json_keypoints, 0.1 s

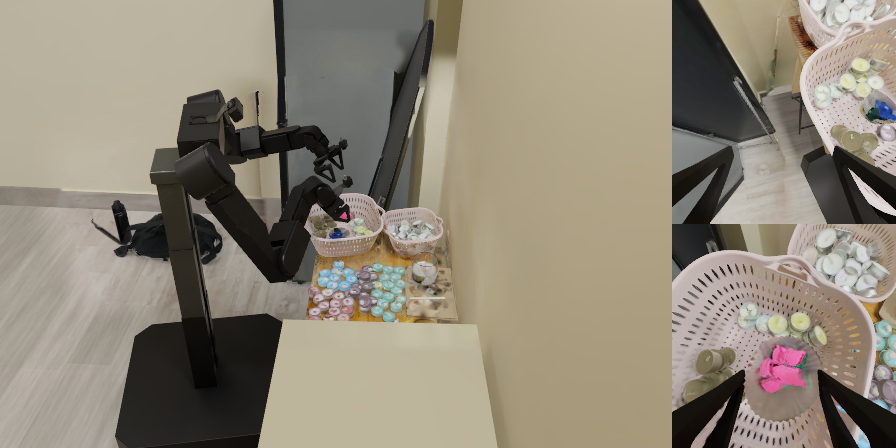R 418 68 131, 54 21 -82, 37 -93 0, 70. L 438 301 161, 51 -26 -82, -45 -89 0, 99. Camera 133 -1609 1255, 13 82 -56, 99 -16 0
{"right": {"points": [353.3, 42.2, 228.7, 401.1, 109.6, 130.7, 434.7, 25.6, 131.0]}, "left": {"points": [376.7, 332.2, 260.0, 411.3, 248.3, 161.5, 464.4, 354.6, 161.4]}}

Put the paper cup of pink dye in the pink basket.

{"right": {"points": [344.5, 53.0, 203.3, 390.5, 116.1, 103.1, 421.5, 38.7, 103.3]}, "left": {"points": [376.7, 332.1, 260.0, 411.3, 248.3, 161.5, 464.3, 354.6, 161.3]}}
